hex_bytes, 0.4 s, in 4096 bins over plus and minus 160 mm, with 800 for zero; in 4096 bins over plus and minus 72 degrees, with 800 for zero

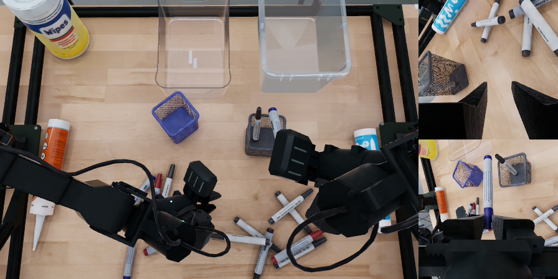R 129 521 77, -51 84 20, 83 54 -17, 12. L 8 692 24, 71 68 20, -35 58 -74, 27. Camera 773, 0 98 22, 100 0 0

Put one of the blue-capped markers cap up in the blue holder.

9614938EF89A839CA9FFF957AD787B67C7CB4A4A63
